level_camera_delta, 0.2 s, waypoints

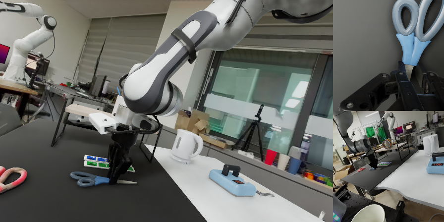R -94 241 489, 1 100 1, -59 0 80, 23. Camera 264, 0 0 100, 95 -30 0

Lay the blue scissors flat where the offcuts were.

R504500494499500501527
